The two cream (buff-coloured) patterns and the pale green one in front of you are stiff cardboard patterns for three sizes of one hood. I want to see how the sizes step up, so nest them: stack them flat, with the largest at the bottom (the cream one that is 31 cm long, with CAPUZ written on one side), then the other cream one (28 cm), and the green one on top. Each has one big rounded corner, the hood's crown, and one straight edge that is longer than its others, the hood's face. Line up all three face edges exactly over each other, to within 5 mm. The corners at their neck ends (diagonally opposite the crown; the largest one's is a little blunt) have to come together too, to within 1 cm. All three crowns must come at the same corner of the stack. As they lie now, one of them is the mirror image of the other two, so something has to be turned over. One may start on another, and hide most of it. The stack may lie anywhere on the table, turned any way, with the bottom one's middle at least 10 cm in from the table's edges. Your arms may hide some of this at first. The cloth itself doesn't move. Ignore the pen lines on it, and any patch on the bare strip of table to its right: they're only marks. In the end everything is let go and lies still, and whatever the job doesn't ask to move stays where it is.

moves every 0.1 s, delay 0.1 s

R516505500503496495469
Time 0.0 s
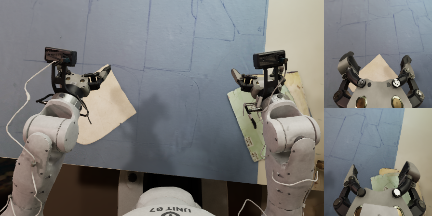C587 R559680286488562578599502513121e576671162 L437676287511560579599500486121e395657168

R532509500506493491469
R554518498508491485460
R564522498510489481460
R568527498508492479460
R566529499506495478460
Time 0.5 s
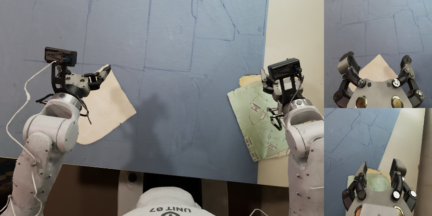C587 R582686286490551585592473527054e587666155 L437676287511560579599500486121e395657168

R558529502502501477460
R554530505499507477460
R544530507498507479475
R541530508497507480493
R528532506497505487500
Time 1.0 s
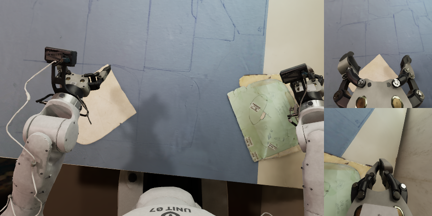C587 R607699287515551585578442522000e594662154 L437676287511560579599500486121e395657168

R516533505498503493500
R506527503499501497500
R501520501
R499509501
R500503500
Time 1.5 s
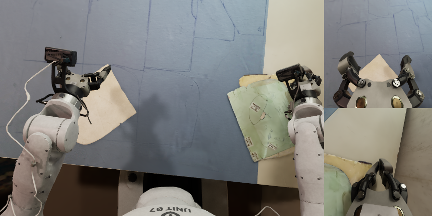C587 R613712288523552582573435521000e594663159 L437676287511560579599500486121e395657168

hold
hold
R499502501
R499504501
R499506500
R500506500
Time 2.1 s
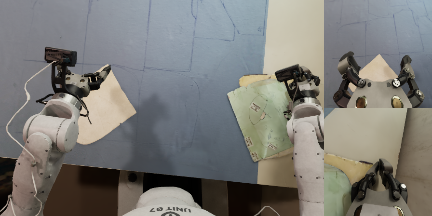C587 R613713288523552582573435521000e594663159 L437676287511560579599500486121e395657168

R500506500
R499506501
R499506501
R500500500
R500500500
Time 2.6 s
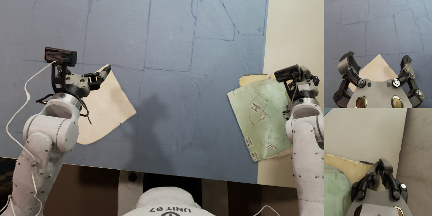C587 R613714288523551583573435520000e594663159 L437676287511560579599500486121e395657168

hold
R500498501
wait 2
R499501498
R498502497
R494503493
